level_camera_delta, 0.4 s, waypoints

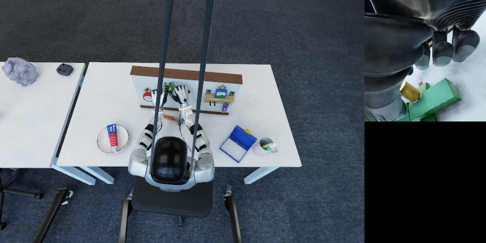R -46 798 646, -89 8 46, 9 -93 35, 42, tips -38 67 132, -37 122 130, -32 75 77, -47 78 73, -57 81 60. L -75 818 663, 49 -1 87, -12 -99 5, 48, tips 11 68 134, 9 129 131, 14 81 76, 29 84 75, 42 84 66. Camera 1057, 2 88 48, 100 -2 0

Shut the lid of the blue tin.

R500502500499500499518t502494502i502509500l500500500 L503498498501501499532t495487502i494517497
